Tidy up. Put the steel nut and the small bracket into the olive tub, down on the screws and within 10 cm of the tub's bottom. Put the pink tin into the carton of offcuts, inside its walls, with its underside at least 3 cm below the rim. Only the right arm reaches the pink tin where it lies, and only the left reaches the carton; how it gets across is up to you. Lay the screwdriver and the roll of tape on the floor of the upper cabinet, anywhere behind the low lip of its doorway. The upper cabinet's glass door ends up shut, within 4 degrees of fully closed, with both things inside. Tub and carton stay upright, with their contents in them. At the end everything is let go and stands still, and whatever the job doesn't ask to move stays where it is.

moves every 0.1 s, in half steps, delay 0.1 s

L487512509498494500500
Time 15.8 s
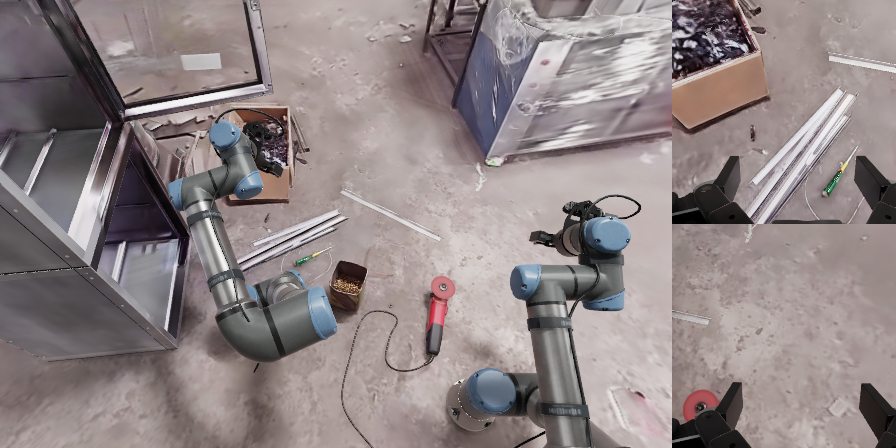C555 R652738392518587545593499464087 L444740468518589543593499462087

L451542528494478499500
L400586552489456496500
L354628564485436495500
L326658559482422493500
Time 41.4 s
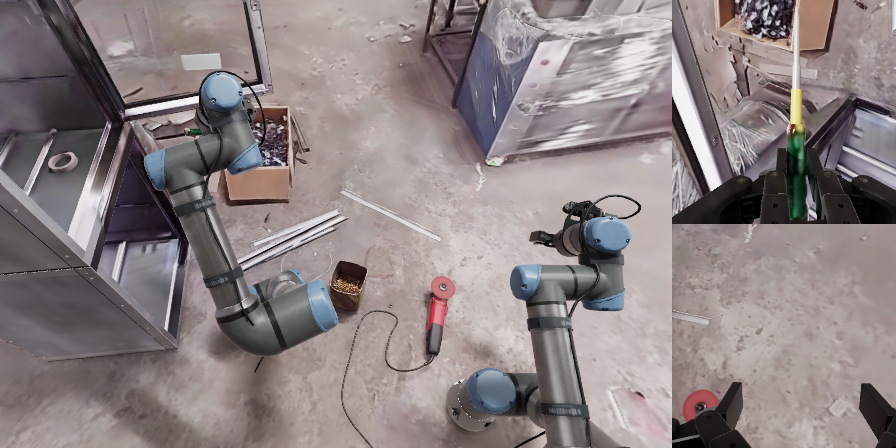C555 R652738392518587545593499464087 L412682451460577550513559420018

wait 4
L494498499500498500490
L480496500500490498490
L455494501501480496490
L431492500500470492490
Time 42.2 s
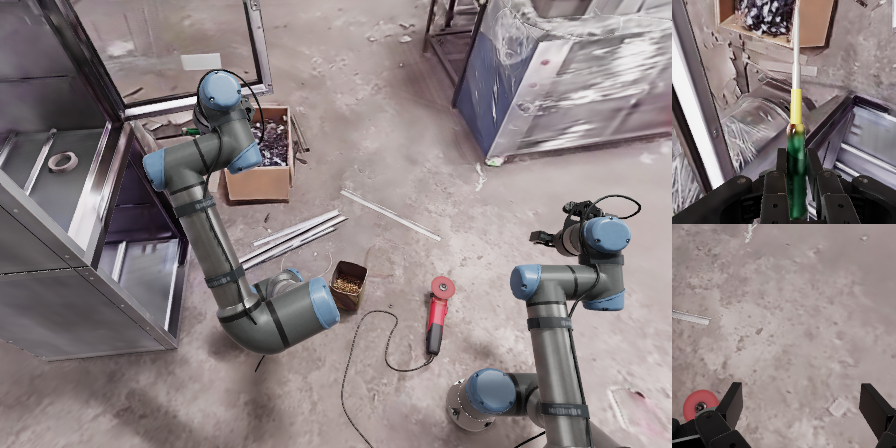C555 R652738392518587545593499464087 L409681451458577548518559421018

L407490496500460488490
L389486487499452484490
L373486478500446482490
L360484463502440481490
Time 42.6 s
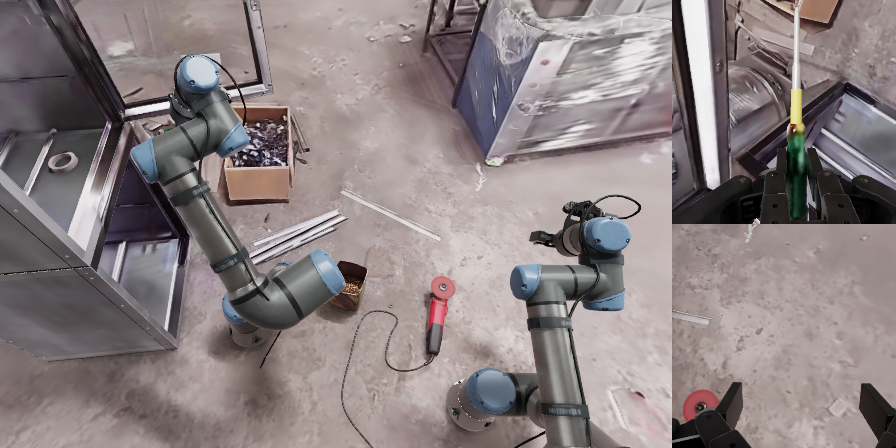C555 R652738392518587545593499464087 L391679449453581536544556430018

L353486448504434481490
L348486430506430480490
L350486413506428480490
L353486397509428482490
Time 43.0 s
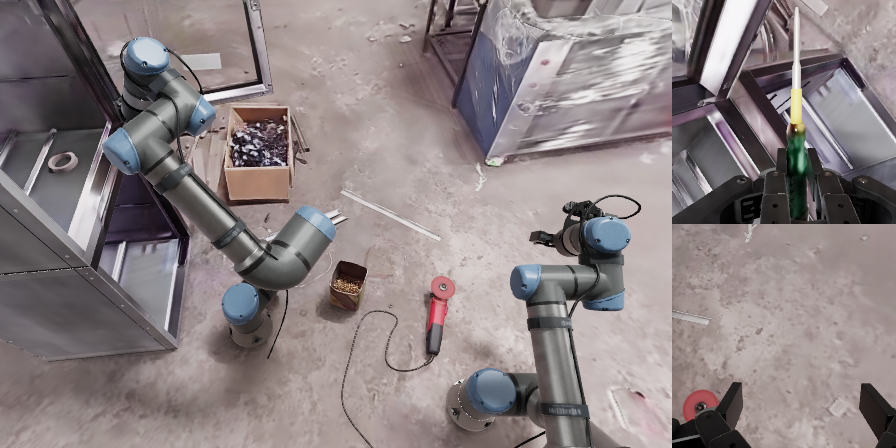C555 R652738392518587545593499464087 L364676437452586518575551457018

L365488384511428482490
L377492372513430483490
L392492368513434485490
L408494367512438487490
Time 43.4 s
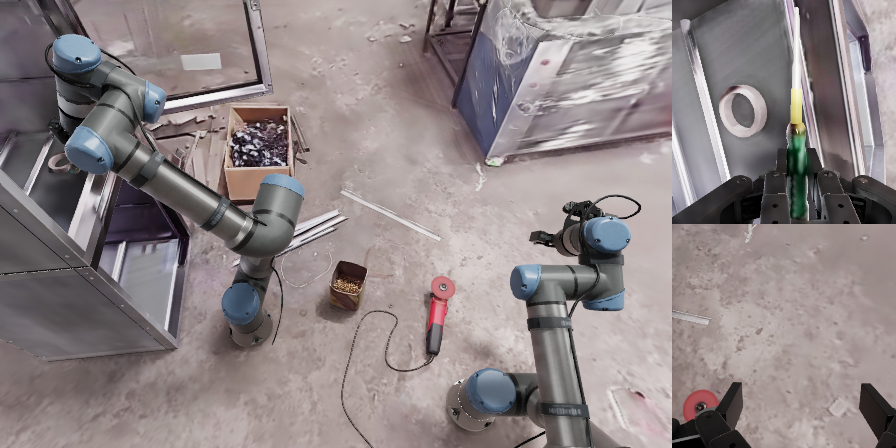C555 R652738392518587545593499464087 L342674415456590504590544498018

L426494374512444489490
L443498385510452490490
L458498402509460492490
L471500426507470495490
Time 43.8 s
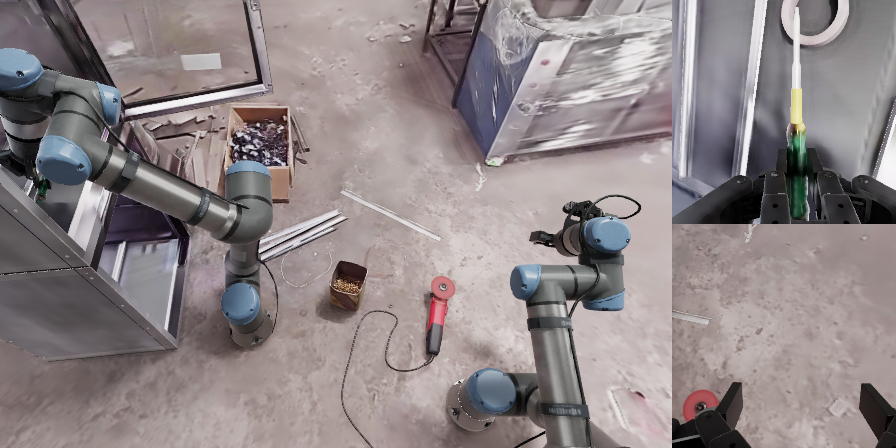C555 R652738392518587545593499464087 L330672392462593496588537531018

L482500453505482497490
L492502479502492500490
L497500495
hold
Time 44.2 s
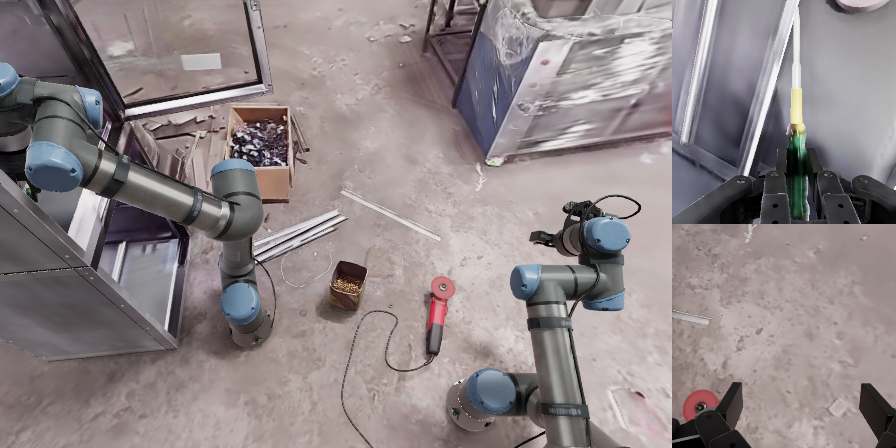C555 R652738392518587545593499464087 L328672388463593495586536537018

hold
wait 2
L498514500
L498526500
L498534500
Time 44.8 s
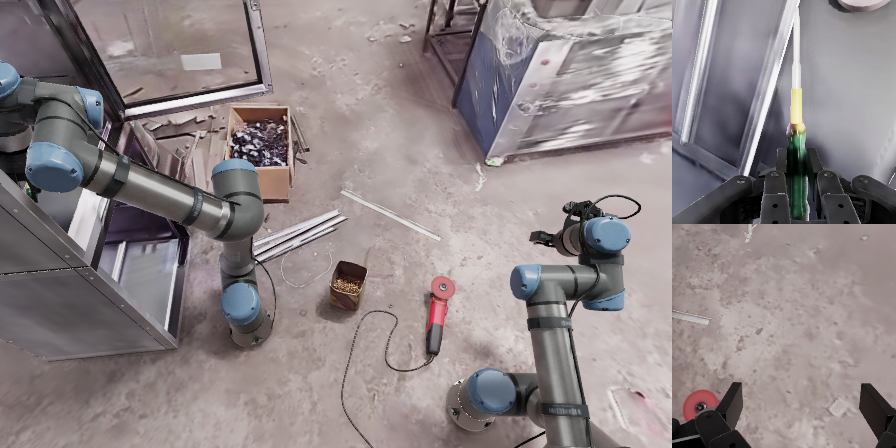C555 R652738392518587545593499464087 L328675388463593495586536537018

L500532500
L500532500
L500534502
L500532502
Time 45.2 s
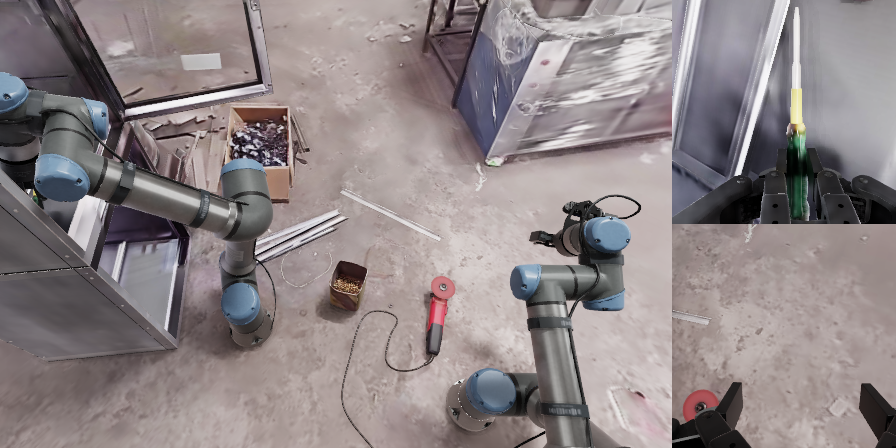C555 R652738392518587545593499464087 L328680388463593495586536537018

L498528502
L500514500
L500504500
L502500500500500500523
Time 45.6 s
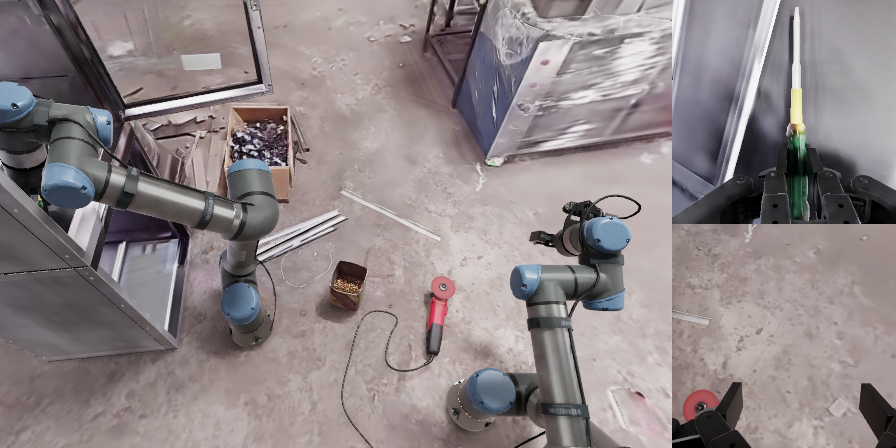C555 R652738392518587545593499464087 L328684388463593495586536537018

L500500500500500500523
L500500500500500500523
L500500500500500500512
L500488500
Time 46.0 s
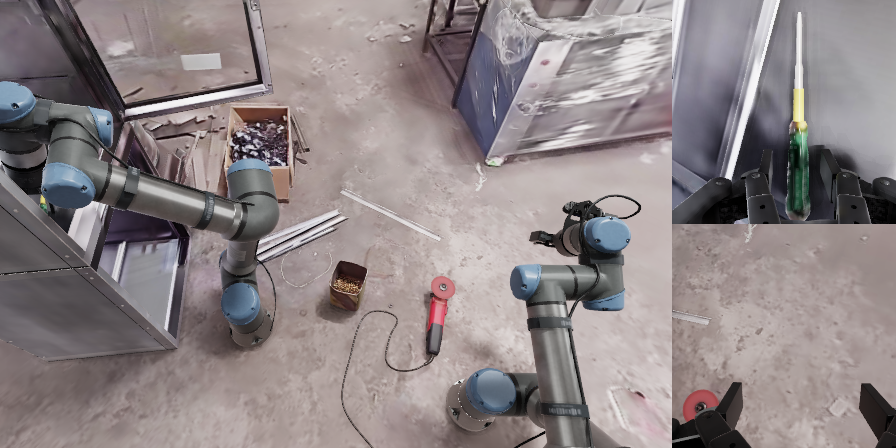C555 R652738392518587545593499464087 L328684388463593495586536537041

L500476500
L500466500
L498468498
L498468498
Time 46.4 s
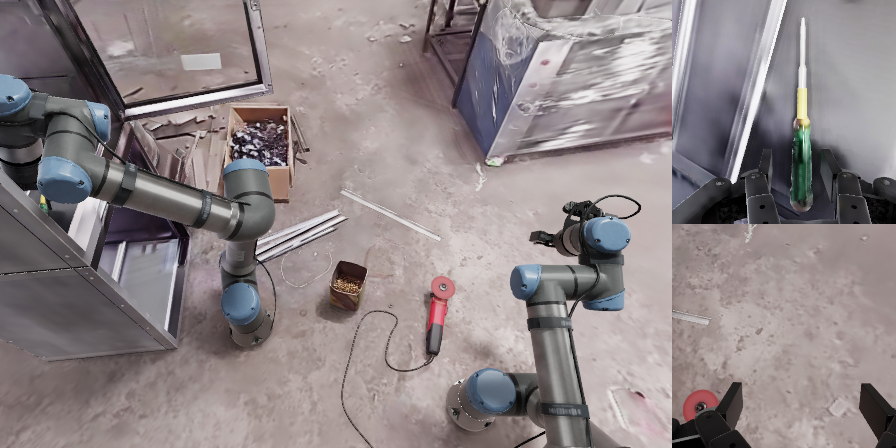C555 R652738392518587545593499464087 L328679388463593495586536537041

L498468498
L500468500
L500474500
L498486500
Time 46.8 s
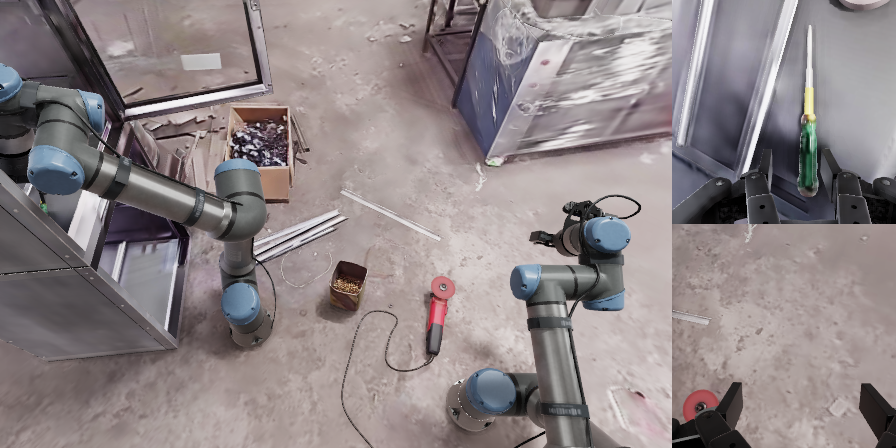C555 R652738392518587545593499464087 L328673388463593495586536537041

L498496500
hold
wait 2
L514498528501506504500
L553496593503522514500
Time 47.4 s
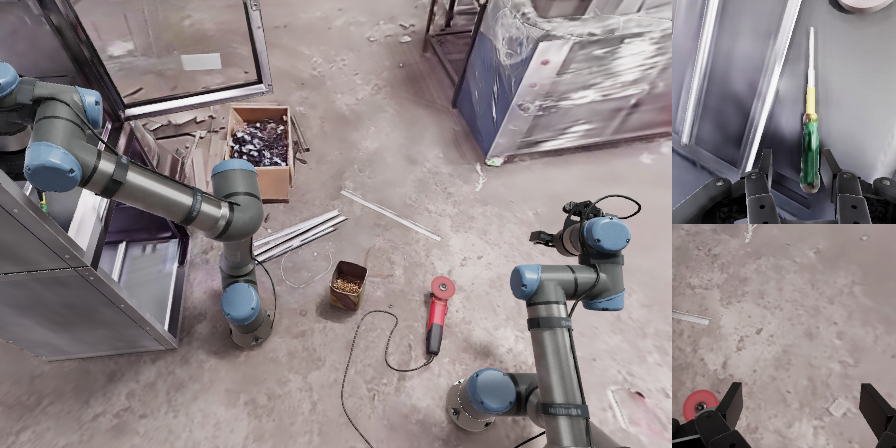C555 R652738392518587545593499464087 L328673389463593495586536536041

L612496665507542527500
L664502698511556535500
L675510673513554534500
L635512614511540522500
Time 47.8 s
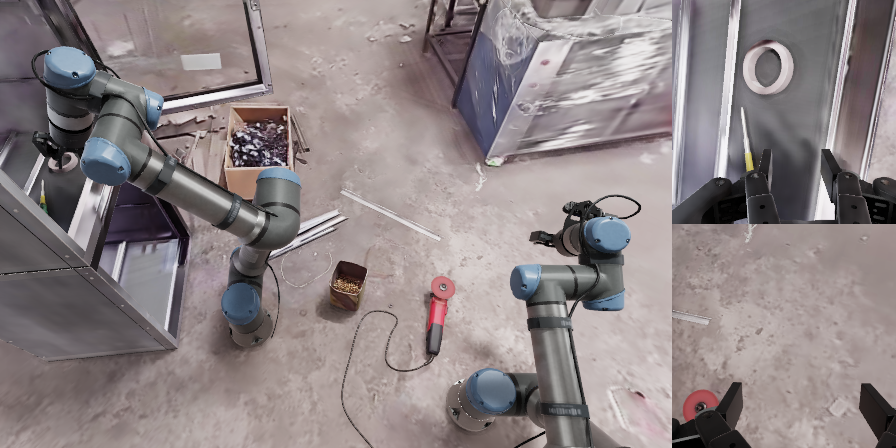C555 R652738392518587545593499464087 L352673420448584514585551513041

L567506550506520511500
L519500513502506502500
hold
hold
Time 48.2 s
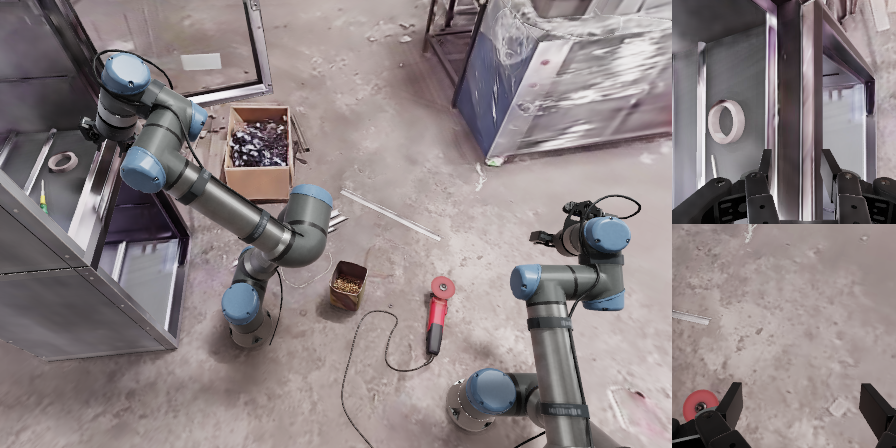C555 R652738392518587545593499464087 L361674426446581521584554507041

hold
hold
L504512507500502500500
L518544529499510496500
L542592557498520492500
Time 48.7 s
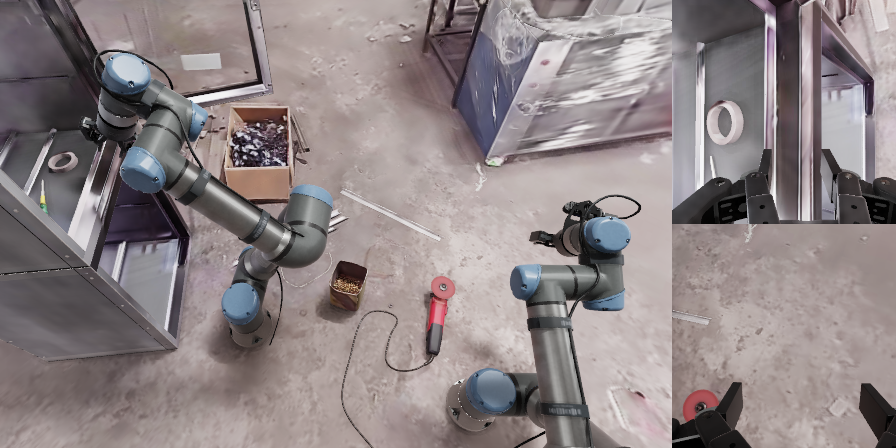C555 R652738392518587545593499464087 L362676427446582522584554506041

L571636582498530488500
L596672591496534489500
L617692587493538487500
L629696572492538489500
